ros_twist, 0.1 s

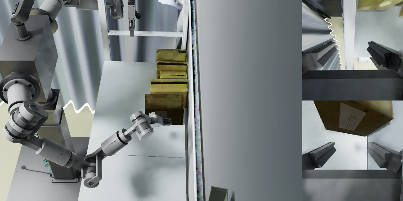R 559 -150 108, 30 49 -82, 94 0 35, 74. L 398 465 223, -1 -3 -100, -1 -100 3, 74. Camera 521 -1312 1615, 0 66 -75, 100 1 0

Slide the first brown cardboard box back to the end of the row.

finished: true
